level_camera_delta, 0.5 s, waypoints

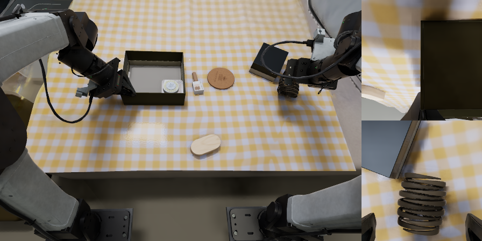R 359 462 347, 7 89 45, 99 0 -15, 85. L -143 467 297, 53 84 -3, -4 6 100, 2. Camera 551, 0 91 41, 100 0 0

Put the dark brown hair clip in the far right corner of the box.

R504547506502513500501 L500500500500500500498
